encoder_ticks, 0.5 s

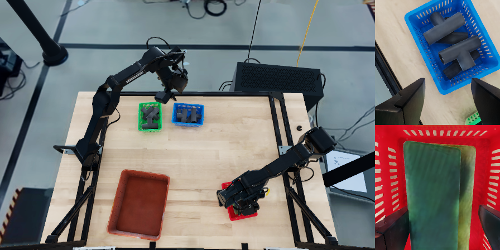R joints 29 102 61 -46 -7 -72, -168 -199 33, -13 -1 -99, -19 98 1, 61. L joints 41 131 129 -79 20 70, 270 64 159, -15 -34 -93, -86 51 -5, 42. Camera -297 13 1031, 43 0 -90, 1 -100 0
2376,3208,2739,1523,1963,1232,61,2518,3535,3517,1150,2272,2849,42

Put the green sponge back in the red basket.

2373,3176,2788,1442,1963,1229,67,2518,3535,3517,1150,2271,2849,43
